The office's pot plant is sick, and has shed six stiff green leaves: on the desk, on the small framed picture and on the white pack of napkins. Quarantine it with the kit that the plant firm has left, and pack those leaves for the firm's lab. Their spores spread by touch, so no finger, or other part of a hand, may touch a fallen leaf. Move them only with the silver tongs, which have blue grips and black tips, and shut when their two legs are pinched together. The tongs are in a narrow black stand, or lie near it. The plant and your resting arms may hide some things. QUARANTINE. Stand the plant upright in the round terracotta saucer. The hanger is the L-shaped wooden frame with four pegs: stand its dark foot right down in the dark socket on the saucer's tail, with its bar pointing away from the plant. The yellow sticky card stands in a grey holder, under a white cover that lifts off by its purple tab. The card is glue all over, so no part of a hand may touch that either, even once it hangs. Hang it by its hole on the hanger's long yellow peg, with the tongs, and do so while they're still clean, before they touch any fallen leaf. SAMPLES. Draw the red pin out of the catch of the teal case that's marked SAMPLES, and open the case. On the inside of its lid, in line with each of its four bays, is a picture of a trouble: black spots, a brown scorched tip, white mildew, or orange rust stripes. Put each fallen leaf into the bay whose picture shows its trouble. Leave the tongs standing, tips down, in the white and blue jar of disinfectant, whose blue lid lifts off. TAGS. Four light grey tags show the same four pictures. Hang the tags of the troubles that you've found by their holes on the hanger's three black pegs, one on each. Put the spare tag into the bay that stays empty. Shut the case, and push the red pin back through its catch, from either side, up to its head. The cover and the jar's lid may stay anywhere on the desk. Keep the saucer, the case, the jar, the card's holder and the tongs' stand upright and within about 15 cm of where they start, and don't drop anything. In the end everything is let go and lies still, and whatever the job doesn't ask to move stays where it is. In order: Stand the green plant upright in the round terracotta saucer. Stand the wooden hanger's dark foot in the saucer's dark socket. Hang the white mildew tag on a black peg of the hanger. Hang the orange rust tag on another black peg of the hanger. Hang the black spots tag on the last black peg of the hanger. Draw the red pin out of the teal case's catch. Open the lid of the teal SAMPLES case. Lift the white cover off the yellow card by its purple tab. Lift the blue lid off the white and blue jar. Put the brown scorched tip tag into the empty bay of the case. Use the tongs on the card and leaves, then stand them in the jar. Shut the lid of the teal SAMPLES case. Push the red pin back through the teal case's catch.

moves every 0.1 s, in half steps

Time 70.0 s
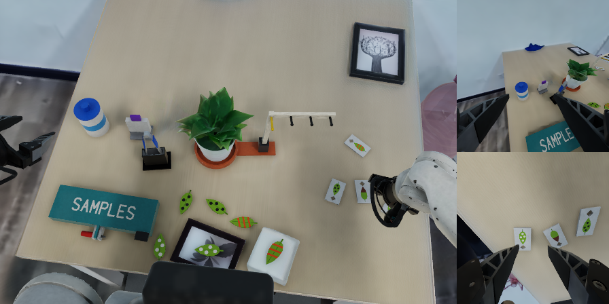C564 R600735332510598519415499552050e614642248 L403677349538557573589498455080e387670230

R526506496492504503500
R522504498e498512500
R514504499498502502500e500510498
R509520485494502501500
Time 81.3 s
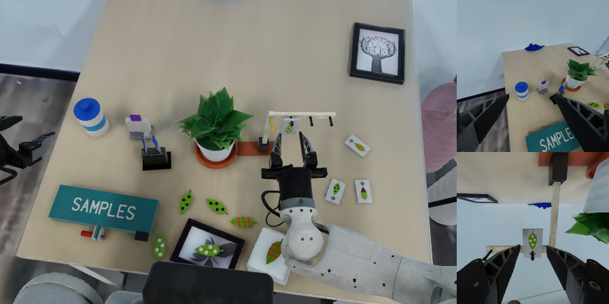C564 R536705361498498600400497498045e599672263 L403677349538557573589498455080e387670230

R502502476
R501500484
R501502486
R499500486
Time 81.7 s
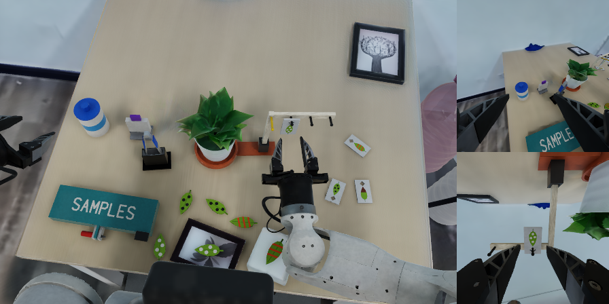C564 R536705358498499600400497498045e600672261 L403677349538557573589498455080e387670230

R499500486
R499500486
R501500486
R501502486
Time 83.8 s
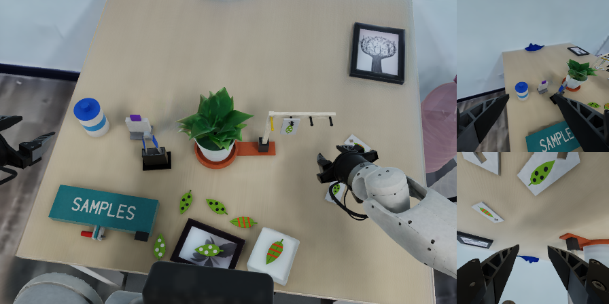C564 R564727361478570568409511460050e612648254 L403677349538557573589498455080e387670230

R551508530474484482500
R547508530474484482500
R545508532473482484500
R543510533473482484500
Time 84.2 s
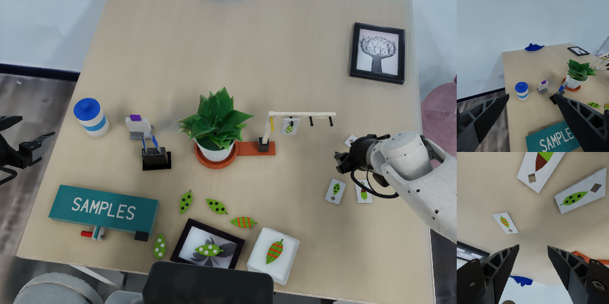C564 R575731365480585548417511446050e609647263 L403677349538557573589498455080e387670230

R543506537475484484500
R539508535473482486500
R535506535473484488500
R519500531485490491500
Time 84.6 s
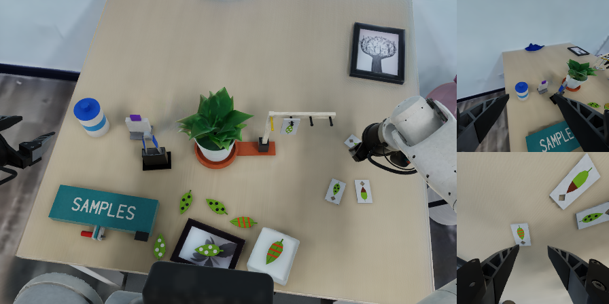C564 R584734369484595528424506435050e603646277 L403677349538557573589498455080e387670230

R512498527489490493500
R515508517484490495500
R516506521486492495500
R508504519490492495500
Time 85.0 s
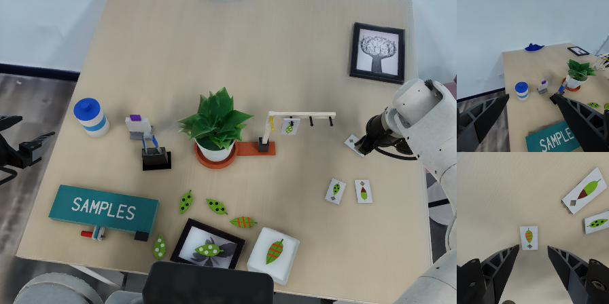C564 R588736372486598517428502430050e596645286 L403677349538557573589498455080e387670230

R501502514494494497500
R497504510
R499508506
R500512500498498498500
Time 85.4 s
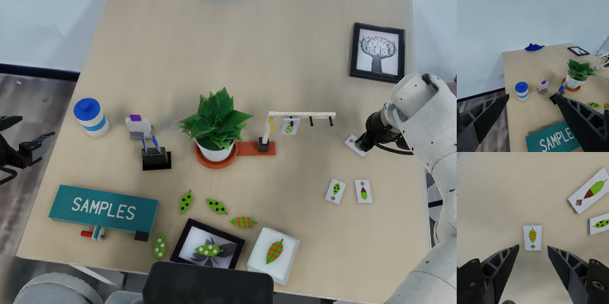C564 R589737373487598515430502429050e592646290 L403677349538557573589498455080e387670230

R500514500
R498512502496498500500
R500512502
R498508502
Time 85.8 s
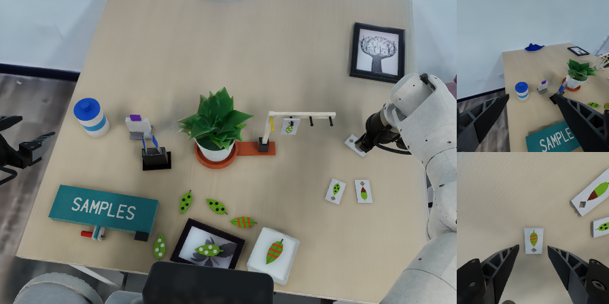C564 R589739374487598513430500429050e590647292 L403677349538557573589498455080e387670230

R496504500
hold
hold
R498512498498498500500
R496524498
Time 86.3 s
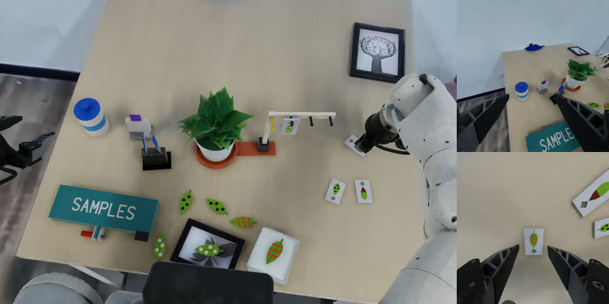C564 R589740374487598512430500428050e589648293 L403677349538557573589498455080e387670230

R496528498
R496526498
R496520500
R496516500
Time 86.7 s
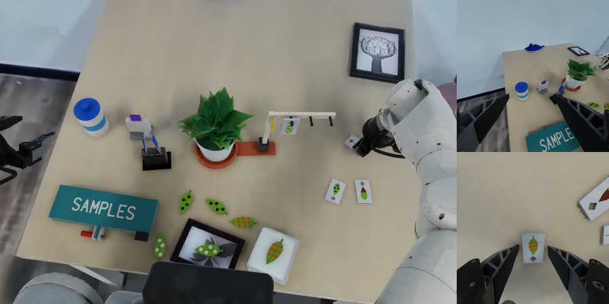C564 R589745373487599512431500428050e587651294 L403677349538557573589498455080e387670230

R496510500
R498508500
R498506502
R496504502
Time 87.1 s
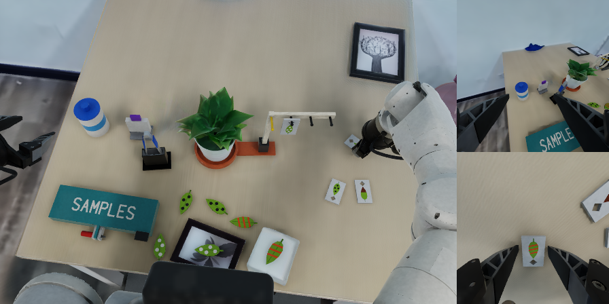C564 R589746373488599512431500428050e586652294 L403677349538557573589498455080e387670230

R494500502500500500494
R496500502500500500494
R496500502500498500488
R498500502500498500488
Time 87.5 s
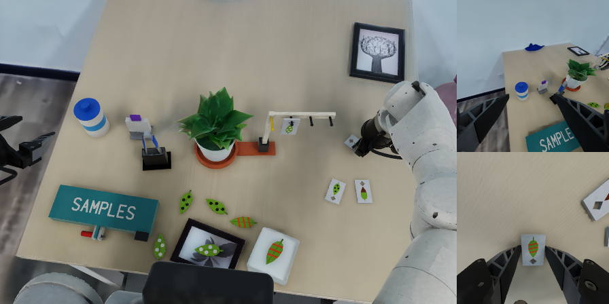C564 R588746373487599512431500428039e586652294 L403677349538557573589498455080e387670230

R500500500500500500488
R500500500500500500488
R500500500500500500494
R500500500500500500494
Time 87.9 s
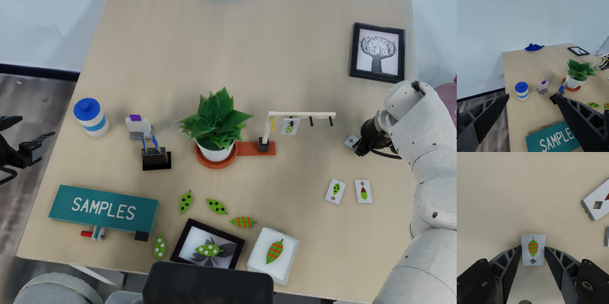C564 R588746373487599512431500428037e586651294 L403677349538557573589498455080e387670230

R500488500500500500494
R500474500500500500504
R502466502
R504464502
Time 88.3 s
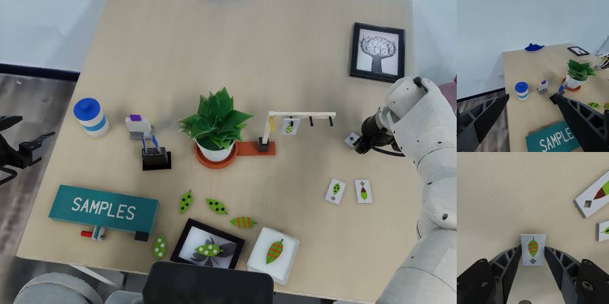C564 R588742373487599511431499428037e587649294 L403677349538557573589498455080e387670230

R504478502
R504490502
hold
hold
R493492489514504501500
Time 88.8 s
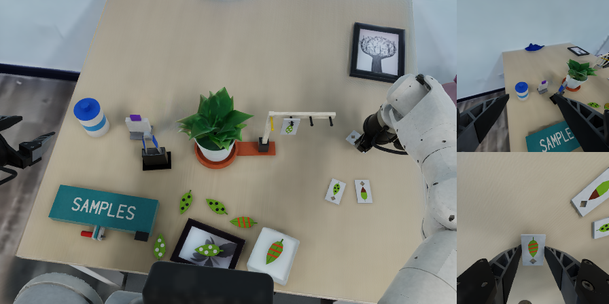C564 R587740374488598514431502428037e590648291 L403677349538557573589498455080e387670230

R482486477526508504500
R481482459531510507500
R486484453533510507500
R482482449535510509500
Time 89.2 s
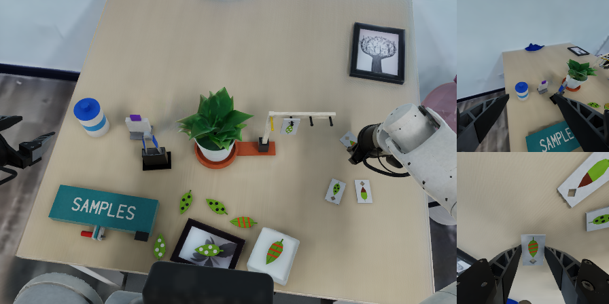C564 R582736370486593535427514433037e604647275 L403677349538557573589498455080e387670230

R482482449533510511500
R480482450531510511500
R480480454533510509500
R476476456533510509500
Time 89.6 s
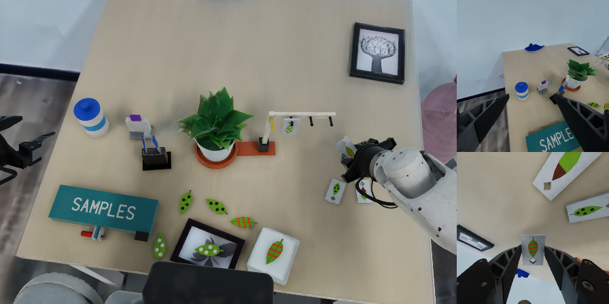C564 R576730362482576562421527445038e612646255 L403677349538557573589498455080e387670230

R476476458531510511500
R475472462531510511500
R473472464531510511500
R467470467531510511500
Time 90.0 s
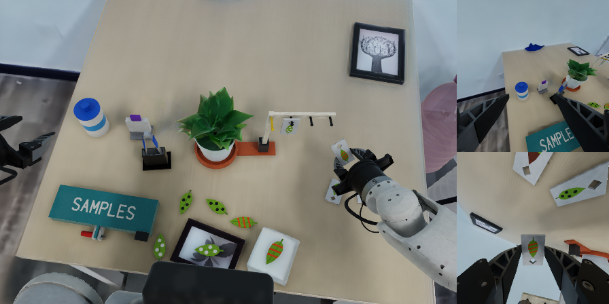C564 R570722357482556581415532459038e614644246 L403677349538557573589498455080e387670230

R467468471531510511500
R462466477531510511500
R460468483531510511500
R453468490531508511500
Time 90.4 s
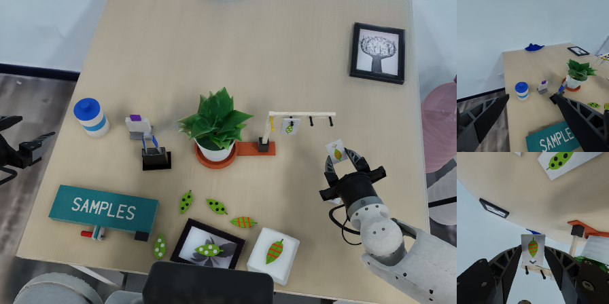C564 R563713354486532594410534475038e613646245 L403677349538557573589498455080e387670230

R449468494533508511500
R444466501533508511500
R440470505531508511500
R449480512525506510500
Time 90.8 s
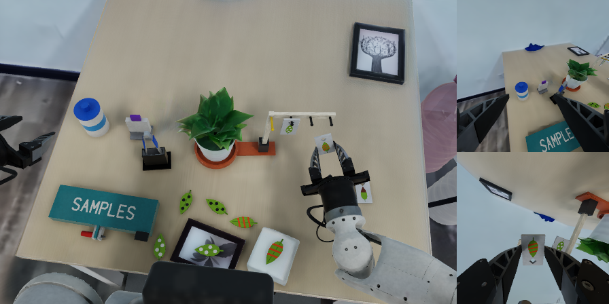C564 R554705354491508599406533489037e611654251 L403677349538557573589498455080e387670230

R461492513515502507500e482544524
R473494512510502503500e485534513
R484500505506502503500
R491504507
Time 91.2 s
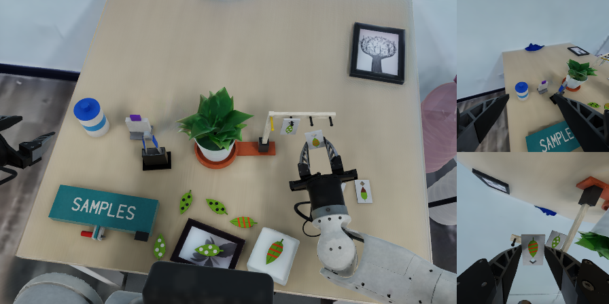C564 R550704357492500600405531493038e608660254 L403677349538557573589498455080e387670230

R497500512
R497500514
R497498514
R499498514
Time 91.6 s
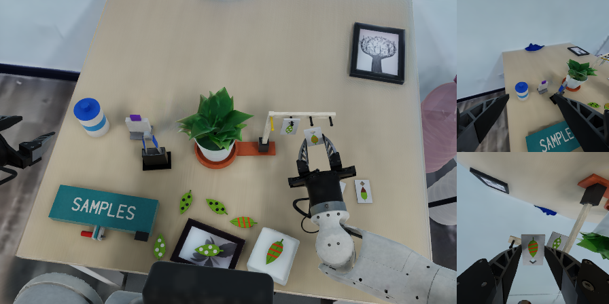C564 R549704359492500600405530493038e607661256 L403677349538557573589498455080e387670230

R499500514
R499500510
R498498504
hold
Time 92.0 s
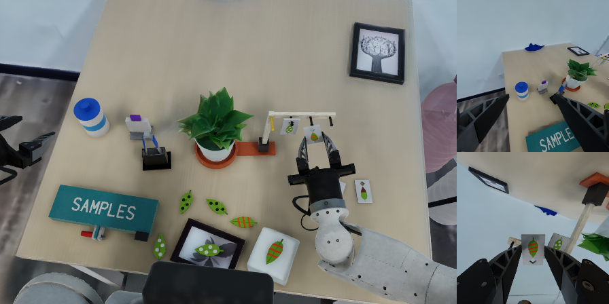C564 R549704360492500600405530493038e607662257 L403677349538557573589498455080e387670230

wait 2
R501498506502502500500
R499498510
R499498510
R501498506
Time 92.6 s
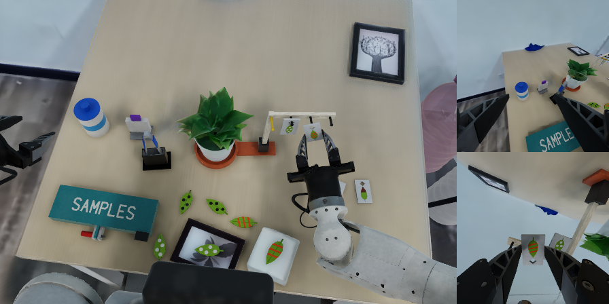C564 R549704361493499600405531494038e607662257 L403677349538557573589498455080e387670230

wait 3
R500500502
R500502504498502500500
R501502506
R499500506
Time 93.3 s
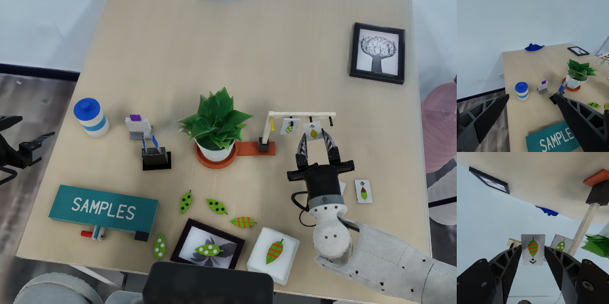C564 R549704362494500600405530494038e606663258 L403677349538557573589498455080e387670230

R501500506
R501500506
R501500510
R499502512
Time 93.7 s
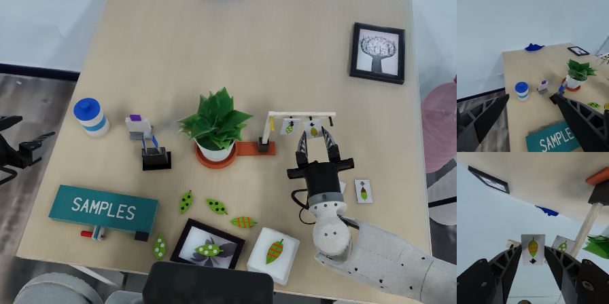C564 R550705364494500600405530494038e606663259 L403677349538557573589498455080e387670230

R499502508
hold
hold
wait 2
R500502504
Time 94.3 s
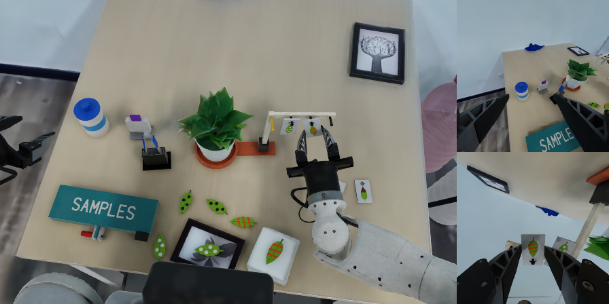C564 R549705365494500600405530494038e606663259 L403677349538557573589498455080e387670230

R501504506
R501502506
R500502504
hold
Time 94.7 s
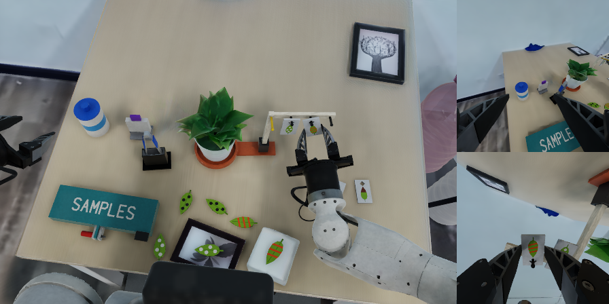C564 R550706366494500600405531494038e605664260 L403677349538557573589498455080e387670230

hold
R500500500500500500514
R500500500500500500508
hold
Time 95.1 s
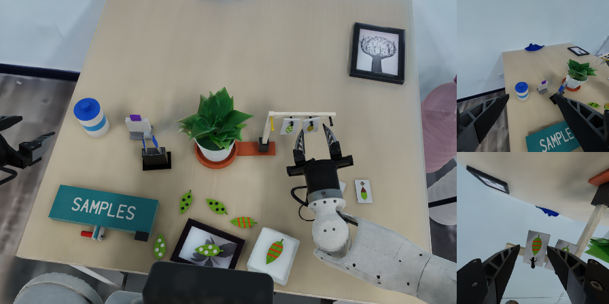C564 R550706366494500600405531494047e605664260 L403677349538557573589498455080e387670230

hold
hold
hold
hold
R499498486
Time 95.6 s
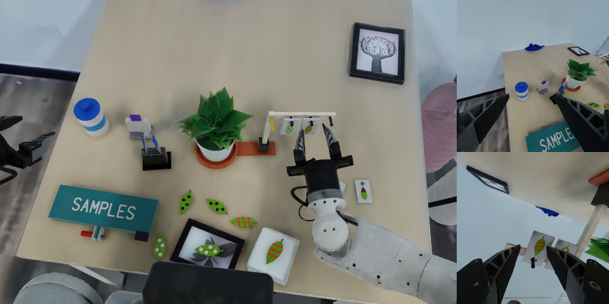C564 R549705366494500600405531494046e605664259 L403677349538557573589498455080e387670230

R500496472
R503500464
R505502467
R504502474
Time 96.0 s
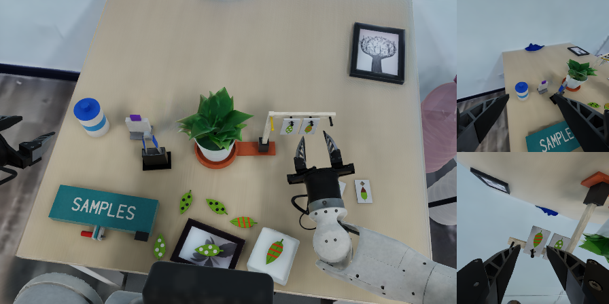C564 R549705360494500600405531494046e607662257 L403677349538557573589498455080e387670230

R503502484
R503502486
R503502486
R503502486
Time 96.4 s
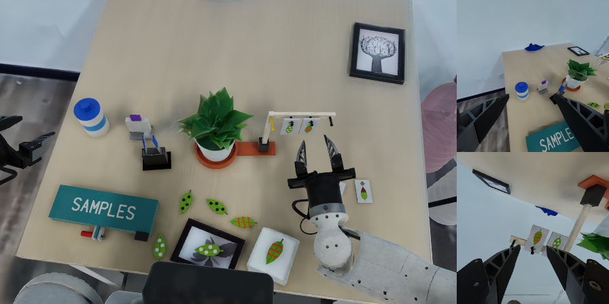C564 R550705357494500600405531494046e607662255 L403677349538557573589498455080e387670230

R503502486
R501502486
R501502486
R501502490
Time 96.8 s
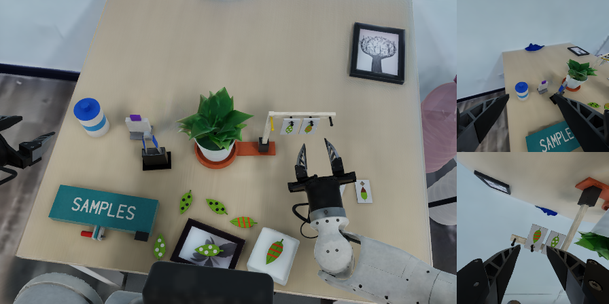C564 R550704355494500600405531494046e608661254 L403677349538557573589498455080e387670230

R503502494
hold
hold
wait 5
R508512495489504507500
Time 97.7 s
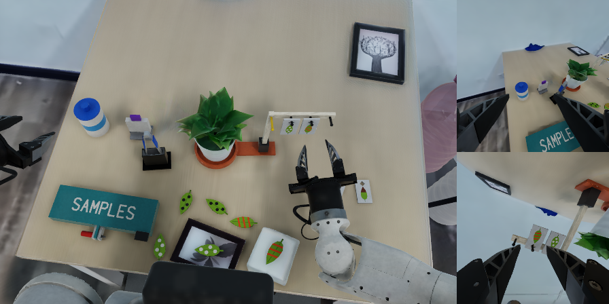C564 R550705355495502600405529495046e608660254 L403677349538557573589498455080e387670230

R515524491477506512500
R519526488471508512500
R523526488469510515500
R521526488469512515500
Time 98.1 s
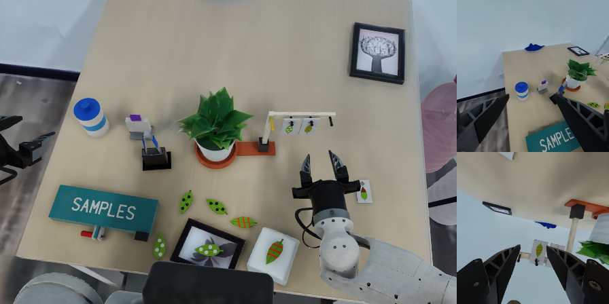C564 R554713352500524597402518496046e610657251 L403677349538557573589498455080e387670230

R523526488469514515500
R519524488469514515500
R521524488469514515500
R519524490471514514505
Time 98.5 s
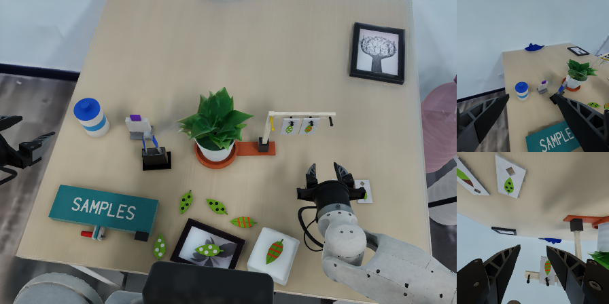C564 R558720348506547588400507504046e611654250 L403677349538557573589498455080e387670230

R521524490471516512505
R521524488471518512500
R521524490473518510500
R519524490473518510500
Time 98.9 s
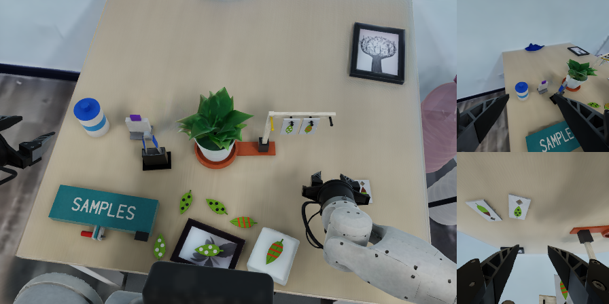C564 R563726344512567574401500516050e611653251 L403677349538557573589498455080e387670230

R519526490473520510500
R519526492473520510500
R517526493473520508500
R510512501484512505500
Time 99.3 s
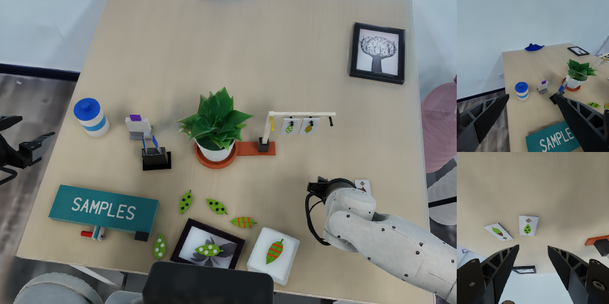C564 R567732341517581557405499531050e610653254 L403677349538557573589498455080e387670230

R504510502488510505500
R510516495484514505500
R508514497484512503500
R504506502490506503500e495514506
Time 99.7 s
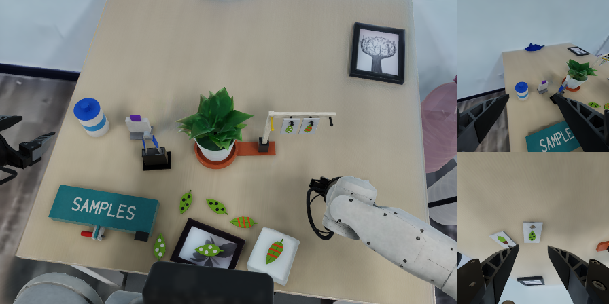C564 R569735340519586547408500539050e610655256 L403677349538557573589498455080e387670230

R498506504e496514500
R500518496496502502500
R498518496
R498512500498502500500
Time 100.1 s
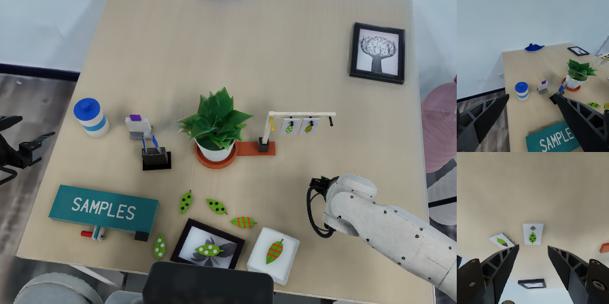C564 R570737340519587545408500540050e609656256 L403677349538557573589498455080e387670230

R498512498496502500500
R500512500
R500510500
R498506500
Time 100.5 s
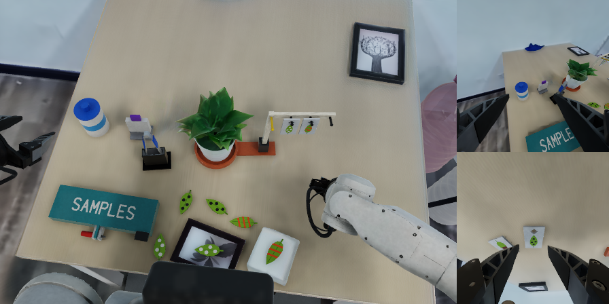C564 R570739340520588543409500541050e609657257 L403677349538557573589498455080e387670230

hold
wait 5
R498510500
R498522500
R500526498
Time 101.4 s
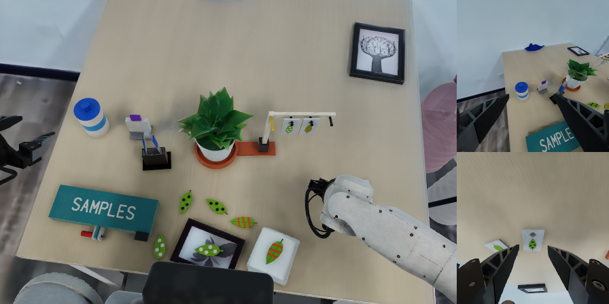C564 R570742340519588543409500540050e608658258 L403677349538557573589498455080e387670230

R500524498
R500518500
R498516498
R500510500
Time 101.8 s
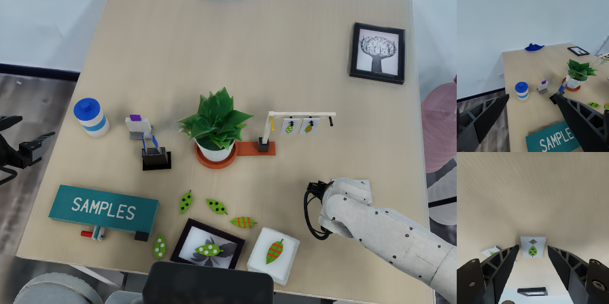C564 R570745340519588543409500540050e607660258 L403677349538557573589498455080e387670230

R500508498
R500504500
R500504500
R500502500500502502494
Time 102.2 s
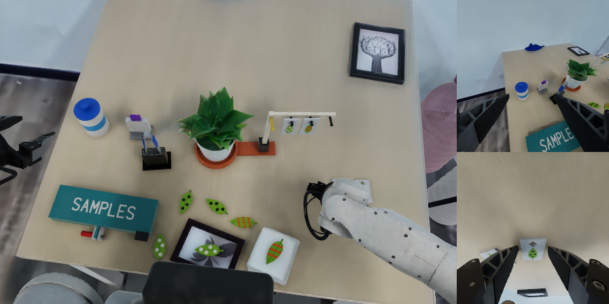C564 R570746340519588543409500541049e607660258 L403677349538557573589498455080e387670230

R500502500500502500494
R500500500500502500488
R500500500500500500488
R500500500500500500488
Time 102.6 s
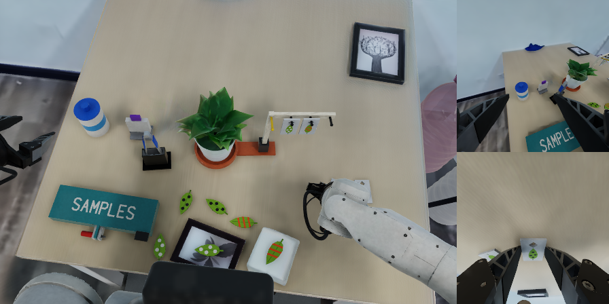C564 R570746340519588543409500541038e607660258 L403677349538557573589498455080e387670230

R500500500500500500488
R500500500500500500494
R500500500500500500494
R502488500500500500494
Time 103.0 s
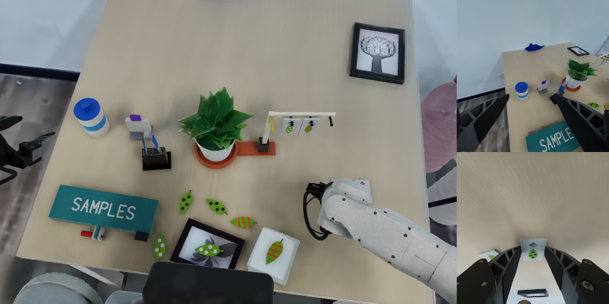C564 R569746340519588543409500541038e607660258 L403677349538557573589498455080e387670230

R502474500500500500504
R502466502
R502466502
R502478502
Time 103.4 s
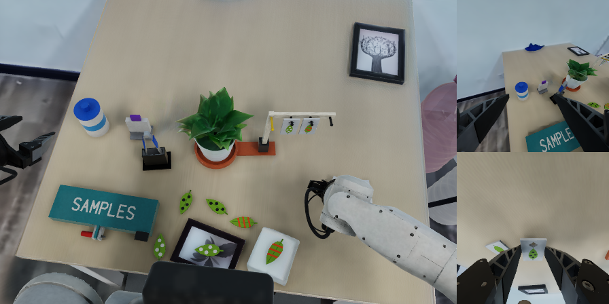C564 R569741340519588543409500541038e608658257 L403677349538557573589498455080e387670230

R502490504
hold
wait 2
R498492504505512508500
R497486506509522515500
